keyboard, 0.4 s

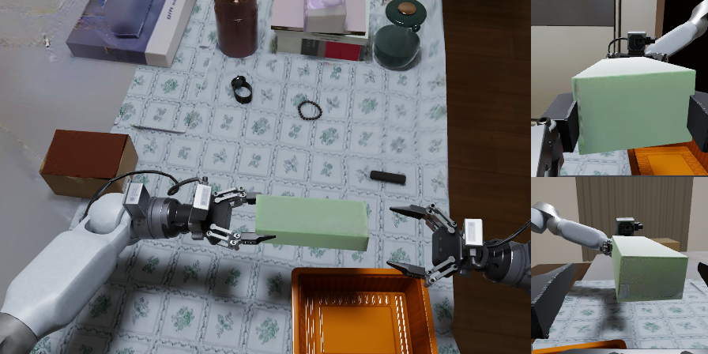R 204 756 337, -97 -16 17, 17 1 98, 97. L 14 773 375, 98 -18 -9, -9 -2 -100, 67. Camera 1015, 0 86 51, 100 0 0

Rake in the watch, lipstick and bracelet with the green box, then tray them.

R> d32 f11 w16 k7 e15 l5 L> d8 f16 w78 k6 q17 j10 x41
